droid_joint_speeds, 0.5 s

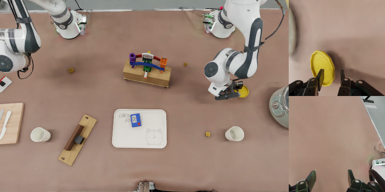R joints 6 -2 -14 -141 -23 105 109, 307 -660 157, -55 -30 -78, -83 29 48, 60. L joints -53 25 36 -135 34 137 -47, 459 528 39, 0 64 -77, 0 -77 -64, 31. Camera 852 20 1050, -33 -2 -94, -1 100 -2

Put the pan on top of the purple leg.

[-0.40, 0.28, -0.27, 0.22, 0.48, 0.53, -0.55, 0.29, 0.00, 0.00, 0.00, 0.00, 0.00, 0.00, 0.00, 0.63]
